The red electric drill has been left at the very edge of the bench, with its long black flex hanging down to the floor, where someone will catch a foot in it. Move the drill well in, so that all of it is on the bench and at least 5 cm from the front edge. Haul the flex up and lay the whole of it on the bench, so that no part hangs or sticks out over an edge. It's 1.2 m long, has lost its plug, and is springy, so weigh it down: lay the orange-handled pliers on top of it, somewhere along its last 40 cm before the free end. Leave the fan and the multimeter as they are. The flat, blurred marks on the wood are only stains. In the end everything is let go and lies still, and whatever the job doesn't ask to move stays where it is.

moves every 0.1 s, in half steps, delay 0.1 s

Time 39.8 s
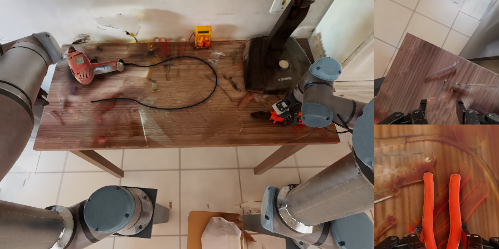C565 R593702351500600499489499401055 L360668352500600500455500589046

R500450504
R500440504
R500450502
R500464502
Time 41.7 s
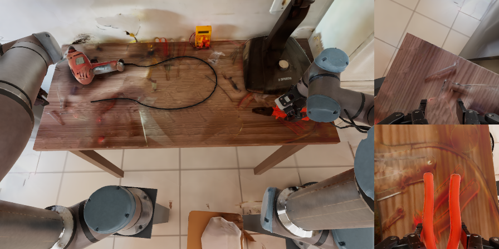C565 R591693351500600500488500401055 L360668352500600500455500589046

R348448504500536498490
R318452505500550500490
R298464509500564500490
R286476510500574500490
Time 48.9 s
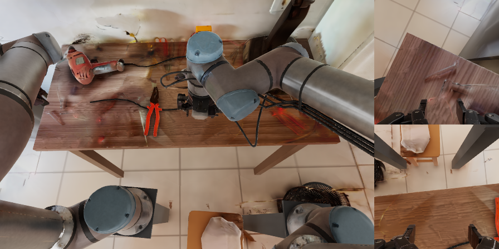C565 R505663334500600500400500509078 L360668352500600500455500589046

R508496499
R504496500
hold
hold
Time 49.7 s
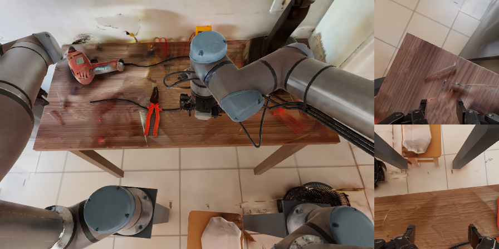C565 R506663334500600500400501509078 L360668352500600500455500589046

hold
hold
hold
hold
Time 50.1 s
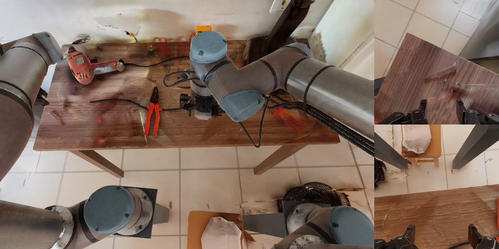C565 R506663334500600500400500509078 L360668352500600500455500589046

hold
hold
hold
hold
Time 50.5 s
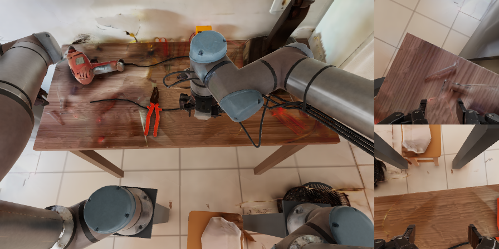C565 R506663334500600500400500509078 L360668352500600500455500589046

done
